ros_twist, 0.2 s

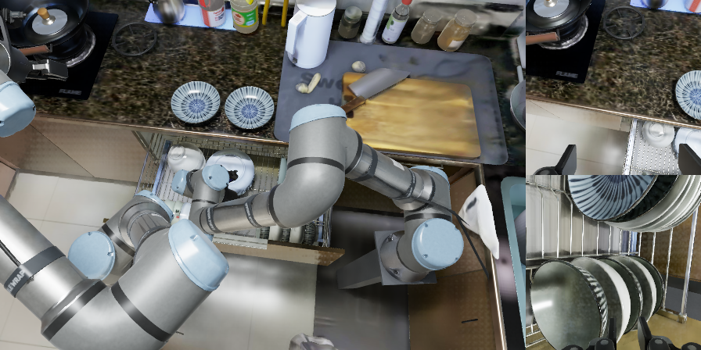R 189 20 -120, -16 -74 -65, -4 -65 76, 22. L 372 489 415, 47 2 -88, 2 -100 -1, 88. Camera -141 21 1050, 37 -2 -93, -4 -100 1

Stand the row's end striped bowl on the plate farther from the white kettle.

right_twist: {linear: {x: -0.003, y: 0.017, z: -0.035}, angular: {x: -0.18, y: 0.09, z: 0.05}}
right_gripper: {position: 0.022}
left_twist: {linear: {x: 0.000, y: 0.000, z: 0.000}, angular: {x: 0.00, y: 0.00, z: 0.00}}
left_gripper: {position: 0.088}
